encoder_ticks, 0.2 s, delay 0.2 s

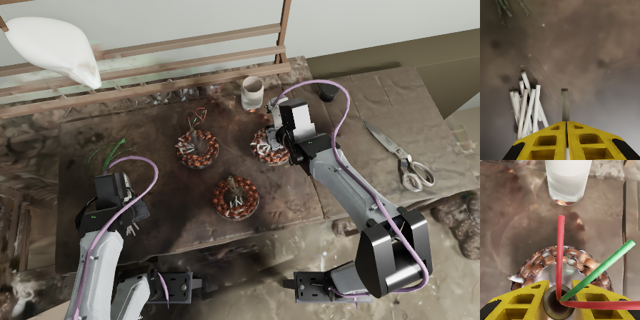R joints 21 94 68 -21 0 -1, 421 -94 157, 64 23 -73, 35 -93 1, 16. L joints 12 58 34 -44 -7 -10, 207 315 81, 34 20 -92, 41 -91 -4, 1. Camera 19 3 867, 39 0 -92, 0 -100 -1
2283,3120,2821,1814,2052,2040,16,2188,2703,2429,1550,1970,1934,1

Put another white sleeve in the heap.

2284,3118,2823,1845,2051,2042,0,2368,2662,2350,1622,2082,2118,0
